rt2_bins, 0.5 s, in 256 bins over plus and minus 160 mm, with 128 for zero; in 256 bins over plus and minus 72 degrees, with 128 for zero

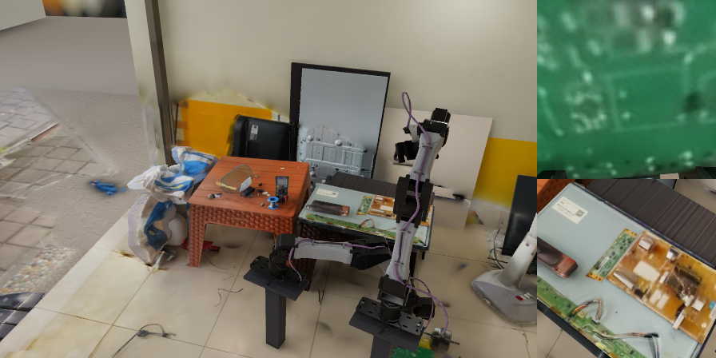R 392 -93 351, 54 52 -67, 69 -72 0, 89. L 228 -204 -339, 2 3 -100, -7 100 3, 47. Camera -1042 -399 1039, 74 45 -49, 52 -85 0

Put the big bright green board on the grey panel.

0 128 128 128 128 128 128 0 127 128 127 128 128 128 121
